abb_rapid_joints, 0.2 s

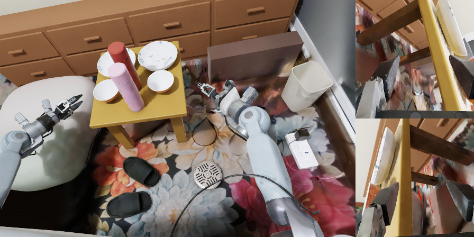R joints -43 61 11 76 92 -34 -4, 662 -131 349, 71 64 -29, 8 -48 -87, 62. L joints 58 -48 -32 -66 -84 38 31, 601 403 342, 85 -49 -21, -7 -48 87, 62. Camera 100 -183 1052, 49 16 -85, 10 -99 -13
T_ROB_R: MoveAbsJ [-43.4,61.4,10.7,75.8,91.6,-34.0,-3.8], vmax, fine, tool0;
T_ROB_R: g_MoveTo 61.5;
T_ROB_L: MoveAbsJ [57.6,-48.2,-32.2,-65.9,-83.9,37.7,30.6], vmax, fine, tool0;
T_ROB_L: g_MoveTo 61.9;

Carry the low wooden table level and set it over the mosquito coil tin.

T_ROB_R: MoveAbsJ [-39.9,63.8,8.2,70.6,96.3,-33.1,-5.2], vmax, fine, tool0;
T_ROB_R: g_MoveTo 61.6;
T_ROB_L: MoveAbsJ [54.1,-50.4,-31.2,-62.5,-87.3,39.8,29.6], vmax, fine, tool0;
T_ROB_L: g_MoveTo 60.9;
